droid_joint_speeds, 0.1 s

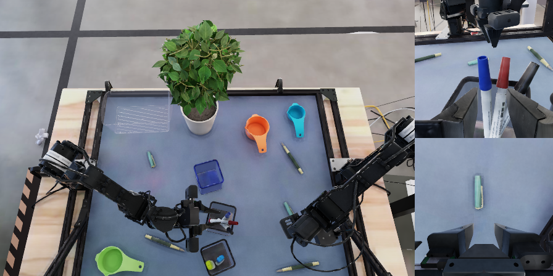R joints 40 85 47 -53 0 -72, -142 -287 53, 1 -1 -100, 38 -93 1, 34. L joints -27 110 46 45 -28 -4, -142 -5 119, 5 -96 -27, -100 -3 -9, 24. Camera -295 29 1035, 41 -1 -91, -1 -100 1

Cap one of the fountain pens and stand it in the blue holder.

[0.00, 0.00, 0.00, 0.00, 0.00, 0.00, 0.57, -0.03, -0.13, -0.07, -0.07, -0.02, -0.01, 0.68]
